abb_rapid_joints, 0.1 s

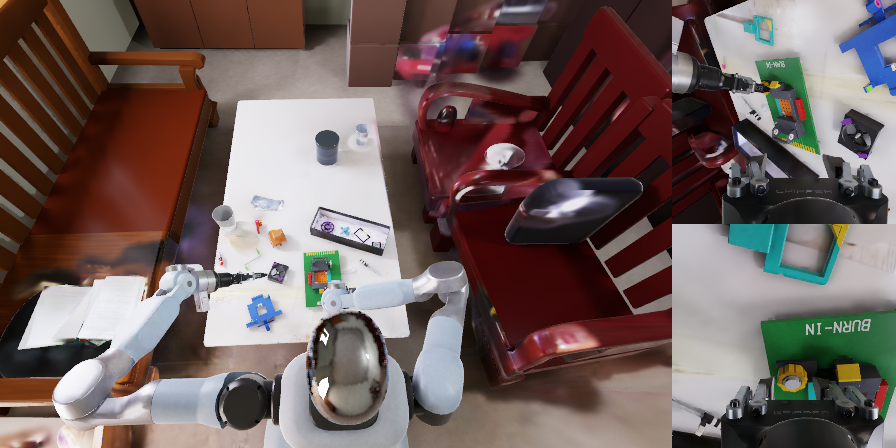R joints 12 68 -78 106 -54 -11 -75, 450 -8 41, 51 -2 -86, 4 100 0, 43. L joints 131 1 -81 -103 68 -40 -22, 432 268 210, 36 -71 -60, 21 69 -69, 62. Camera -90 32 1383, 53 -3 -85, -3 -100 2
T_ROB_R: MoveAbsJ [12.1,67.6,-77.7,105.6,-54.3,-11.0,-74.5], vmax, fine, tool0;
T_ROB_R: g_MoveTo 42.9;
T_ROB_L: MoveAbsJ [130.7,0.6,-80.8,-102.5,67.7,-40.4,-22.0], vmax, fine, tool0;
T_ROB_L: g_MoveTo 62.3;

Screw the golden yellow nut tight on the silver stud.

T_ROB_R: MoveAbsJ [14.1,63.7,-80.0,107.8,-56.4,-3.5,-67.0], vmax, fine, tool0;
T_ROB_R: g_MoveTo 44.4;
T_ROB_L: g_MoveTo 62.5;
